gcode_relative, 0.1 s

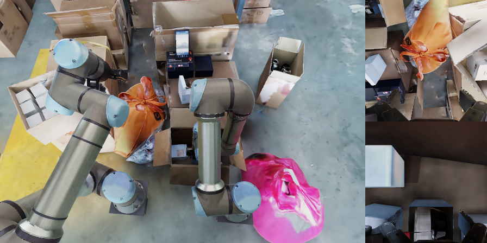R 308 -80 97, -14 -2 -99, -14 99 0, 83. L 374 307 732, 49 0 -87, 0 100 -1, 88. Camera -178 -3 1403, 49 2 -87, 7 -100 1

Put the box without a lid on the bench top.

T1 G91 G1 X-0.7 Y-0.2 Z-3.7 A0.0 B0.0 C0.0 S80.1
